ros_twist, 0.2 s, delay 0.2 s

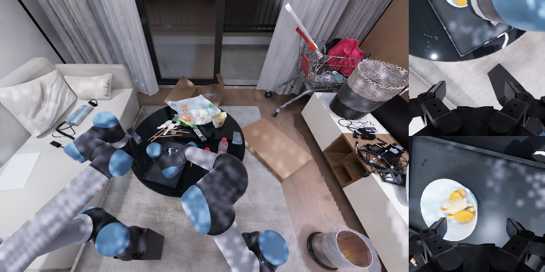R 454 214 82, 30 1 -95, -95 -2 -30, 85. L 325 328 309, -4 1 -100, -68 -73 2, 85. Camera -49 -62 1000, 62 3 -78, 4 -100 -1

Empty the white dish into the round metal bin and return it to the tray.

right_twist: {linear: {x: 0.000, y: 0.000, z: 0.000}, angular: {x: 0.00, y: 0.00, z: 0.00}}
right_gripper: {position: 0.085}
left_twist: {linear: {x: 0.000, y: 0.000, z: 0.000}, angular: {x: 0.00, y: 0.00, z: 0.00}}
left_gripper: {position: 0.085}
